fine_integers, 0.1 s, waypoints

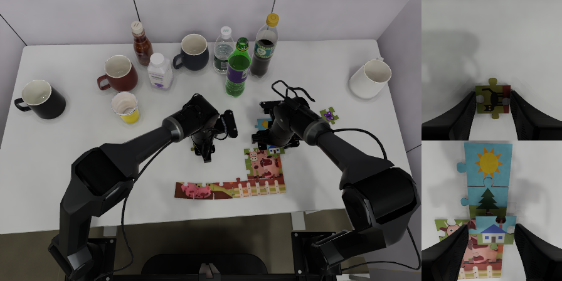R 285 -204 32, 0 -3 -100, 6 -100 3, 59. L 297 -1 13, 0 -1 -100, -98 -18 0, 44. Camera -3 -2 848, 35 -3 -94, -2 -100 2
28545,-20432,3222,31127,974,26,5941,29654,-140,1262,24097,-20115,125,4433

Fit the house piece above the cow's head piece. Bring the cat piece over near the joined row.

28451,-20500,3237,31131,1018,13,4863,29597,-364,1405,24012,-20345,151,3724
